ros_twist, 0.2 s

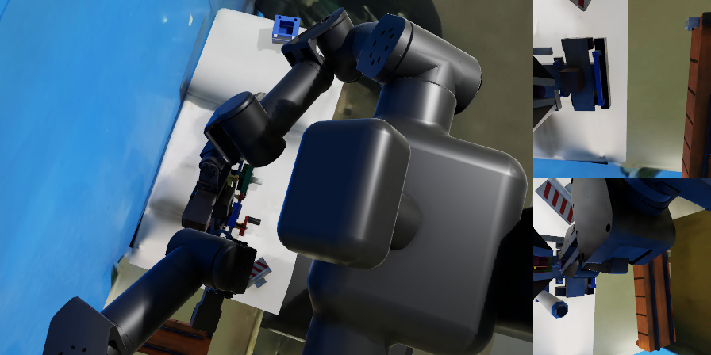R 268 64 133, -5 63 -77, 100 5 -2, 15. L 260 113 103, 37 -2 -93, 93 4 37, 13. Camera 124 99 1150, 6 -18 -98, -95 -32 0

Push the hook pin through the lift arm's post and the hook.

right_twist: {linear: {x: 0.000, y: -0.001, z: 0.003}, angular: {x: 0.00, y: 0.00, z: 0.00}}
right_gripper: {position: 0.014}
left_twist: {linear: {x: 0.002, y: -0.026, z: -0.001}, angular: {x: 0.01, y: 0.01, z: 0.00}}
left_gripper: {position: 0.000}
